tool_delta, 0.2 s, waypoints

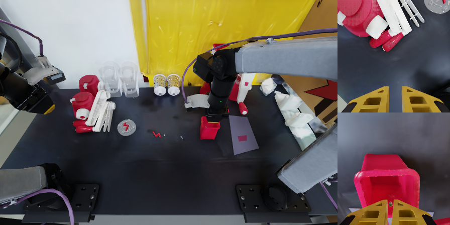R 156 443 328, 2 100 -1, 8 1 100, 2. L -344 338 289, 15 97 20, 81 -1 -58, 8. Camera 526, 1 78 63, 100 -1 0

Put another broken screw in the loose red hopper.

R502502513500500500498 L500500500500500500499
